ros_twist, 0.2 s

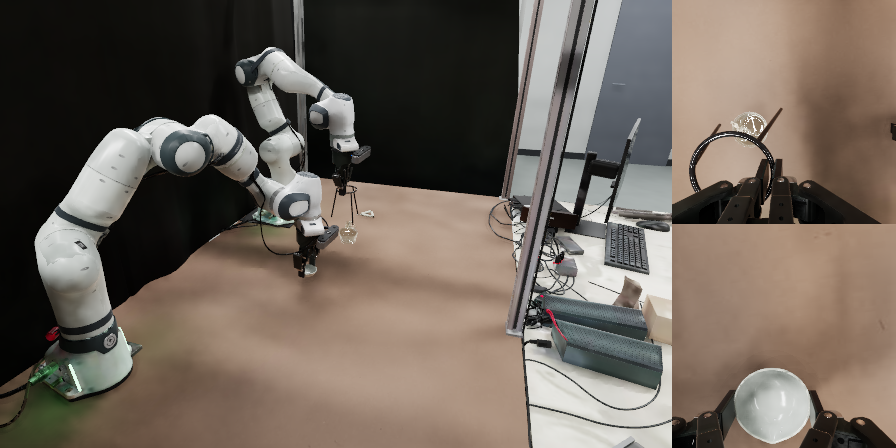R 307 62 39, -5 2 -100, -13 -99 -1, 67. L 346 328 246, 1 3 -100, -12 -99 -3, 9. Camera 826 -1097 767, -31 86 -40, 94 33 0

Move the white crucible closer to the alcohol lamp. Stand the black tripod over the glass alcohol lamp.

right_twist: {linear: {x: 0.000, y: -0.003, z: -0.020}, angular: {x: -0.01, y: 0.01, z: 0.00}}
right_gripper: {position: 0.026}
left_twist: {linear: {x: -0.002, y: 0.056, z: 0.003}, angular: {x: 0.01, y: 0.01, z: 0.01}}
left_gripper: {position: 0.000}
